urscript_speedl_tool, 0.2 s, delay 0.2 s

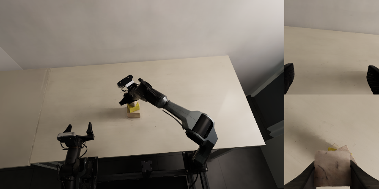R -68 774 434, -31 87 38, 78 0 63, 40. L -324 827 285, -5 24 97, 99 -8 7, 100. Camera 1015, -1 87 50, 100 1 0

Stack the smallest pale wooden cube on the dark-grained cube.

speedl(in_tool([-0.002, -0.006, -0.001, 0.00, 0.00, 0.00]), a=5) # right
rq_move(194) # right
speedl(in_tool([0.000, 0.000, 0.000, 0.00, 0.00, 0.00]), a=5) # left
rq_move(0) # left
